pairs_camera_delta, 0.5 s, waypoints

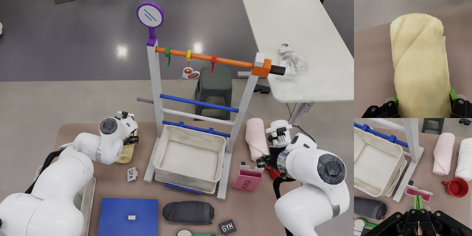R 311 143 961, -13 6 99, 97 -19 14, 0. L -248 116 1354, 3 24 97, 100 8 -5, 70. Camera 1233, 0 -55 -84

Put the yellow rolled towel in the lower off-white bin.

R: position x=+0 y=+0 z=+0 rotation rx=-0.1 ry=+0.0 rz=-0.1 | L: position x=+48 y=-66 z=-154 rotation rx=+0.2 ry=-9.3 rz=-26.5 grip=-40
